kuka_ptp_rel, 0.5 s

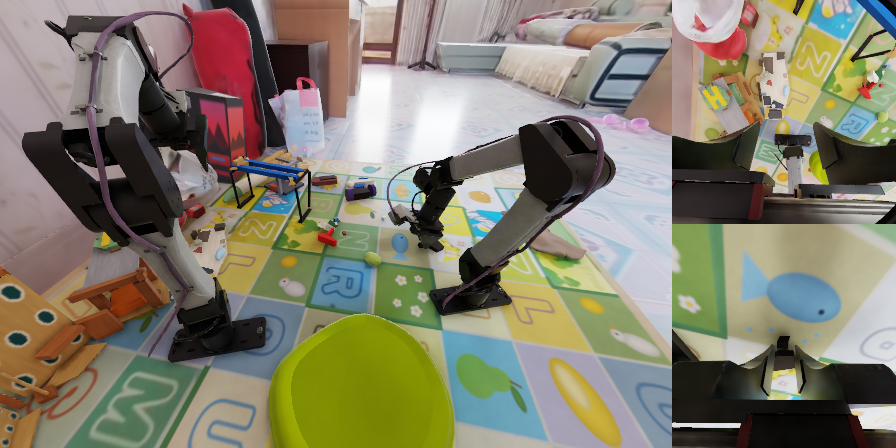R joints 8 79 41 -49 -14 -78, 202 -272 24, 2 25 -97, 100 -5 0, 30. L joints 11 85 110 -88 4 9, 270 356 300, 45 2 -89, 3 -100 -1, 87. Camera -300 100 550, 76 -14 -63, -17 -98 0

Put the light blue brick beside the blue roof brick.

R: PTP_REL {A1 -0.01, A2 0.12, A3 0.15, A4 -0.12, A5 0.14, A6 -0.13}
R: GRIP(30.2)
